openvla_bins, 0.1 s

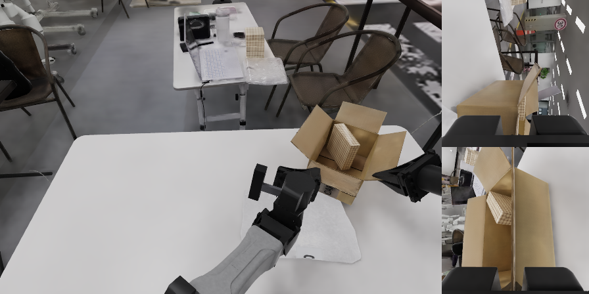R 381 72 665, -27 -19 94, 47 83 30, 2. L 244 64 696, 35 -52 78, 10 -81 -58, 5. Camera 655, -3 -72 -70

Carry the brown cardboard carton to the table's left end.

128 127 127 128 128 128 0 128 125 126 128 128 128 0
